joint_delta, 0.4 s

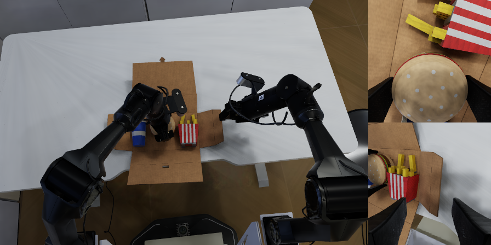R joints -1 94 -66 37 66 -16, 321 -172 107, 9 52 -85, 2 -85 -52, 54. L joints -35 114 -91 -7 64 44, 335 32 40, 3 -10 -99, -97 -24 -1, 82. Camera 31 -22 854, 36 -2 -93, -7 -100 -1

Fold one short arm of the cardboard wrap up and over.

R500500500500500500499 L499511512503481500511
